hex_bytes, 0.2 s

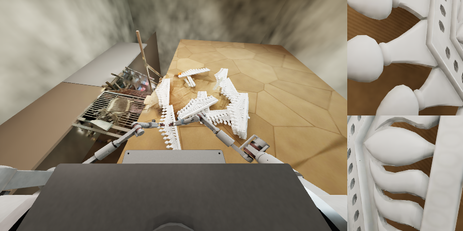R -10 812 471, -53 79 30, 84 44 31, 78. L -126 814 465, 43 80 43, 90 -43 -9, 78. Base. Camera 955, 0 81 59, 100 0 0

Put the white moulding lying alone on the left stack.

8008008008008008000708028017F98008008000008748327FD
